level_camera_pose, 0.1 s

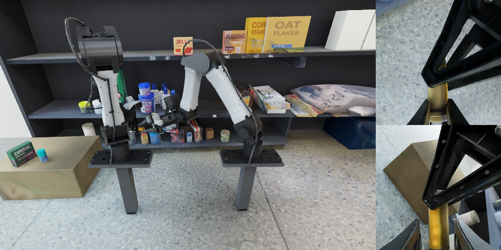R -212 420 768, -94 27 -18, -33 -77 54, 31. L -238 409 748, 40 87 28, 84 -22 -49, 16. Camera 439, 0 46 89, 100 0 0
R447605442406527482467423554031 L441602437540587528584478451016

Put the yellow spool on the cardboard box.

R448605442405528483467422554032 L440602436540588527584477451009
